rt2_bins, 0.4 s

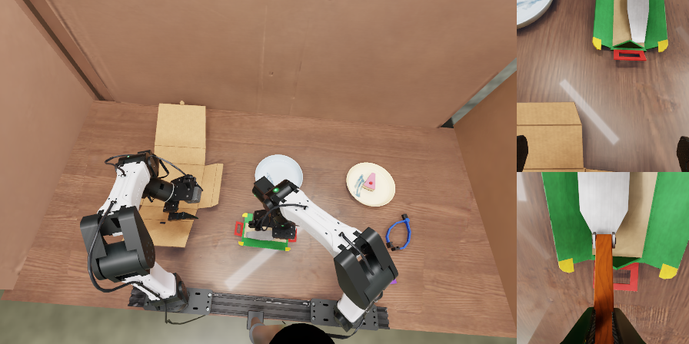R 226 -62 97, -6 -18 -98, 100 -1 -6, 11. L 276 228 141, 0 -68 -73, -100 1 0, 90. Camera 17 28 932, 44 2 -90, 8 -100 2

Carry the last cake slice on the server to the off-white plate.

0 127 134 118 92 130 128 255 128 128 128 128 128 128 6
